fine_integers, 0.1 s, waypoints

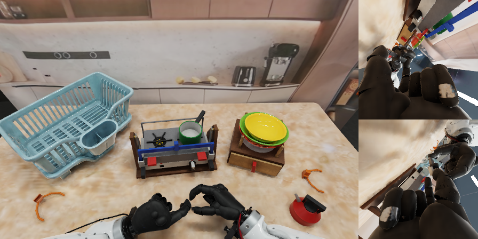R 322 -38 99, -18 98 -2, -98 -18 4, 20, tips -2 -137 182, -5 -162 183, -10 -140 106, 3 -137 95, 18 -130 87. L 317 -3 93, 37 -71 -59, 24 -54 81, 46, tips -15 125 186, -10 183 183, -15 141 92, 4 140 85, 17 139 82. Camera 92 -13 692, 70 2 -71, 2 -100 -1
32242,-3817,9944,-13450,11645,13580,2003,-208,-13730,18246,-484,-16173,18260,-958,-14033,10575,307,-13730,9487,1830,-13033,8742,31728,-277,9259,21636,4932,2853,4642,-1523,12457,18568,-1029,18348,18321,-1459,14079,9203,371,14019,8512,1707,13907,8150

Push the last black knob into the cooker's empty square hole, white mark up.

32021,-2821,9944,-13423,11613,13621,2500,-142,-13780,18206,-455,-16113,18226,-959,-14033,10574,306,-13730,9487,1831,-13033,8743,31768,-236,9303,21640,4918,2855,19,-1611,12415,18580,-1114,18456,18358,-1460,14080,9203,371,14020,8511,1707,13908,8150
